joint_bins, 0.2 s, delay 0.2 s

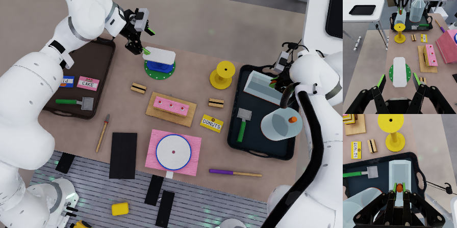R joints 1 21 -9 -98 27 117 -99, 665 -418 107, 6 33 -94, 98 -18 0, 21. L joints -25 28 16 -84 -52 112 100, 685 116 188, 1 -65 -76, -100 -2 1, 84. Camera 232 -73 1048, 21 5 -98, 22 -98 0

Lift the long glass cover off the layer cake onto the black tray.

128 128 128 128 128 128 128 0 128 128 128 128 128 128 128 246
